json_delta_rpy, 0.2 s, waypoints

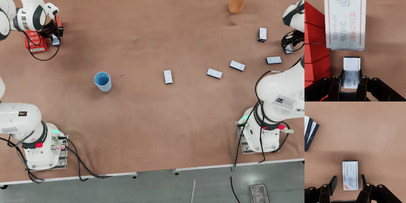R 408 -796 32, 0 0 -100, 14 -99 0, 58. L 562 504 26, 0 2 -100, 5 -100 -2, 35. Camera -277 4 1184, 34 -2 -94, -8 -100 -1

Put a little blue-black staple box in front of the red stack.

{"right": {"position": {"x": 0.1, "y": 0.1, "z": 0.0}}, "left": {"position": {"x": 2.6, "y": -1.4, "z": -3.1}, "rotation": {"roll": -1.2, "pitch": 0.2, "yaw": -0.1}, "grip": 0.00}}
